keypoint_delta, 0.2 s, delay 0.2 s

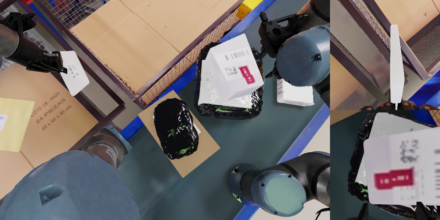R 300 488 280, -5 100 -2, -23 0 97, 67. L -370 533 299, 25 96 9, 96 -26 12, 5. Camera 1147, -2 96 28, 100 2 0

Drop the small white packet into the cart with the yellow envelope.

R500500500499500505501500496 L391529424424516482435501472
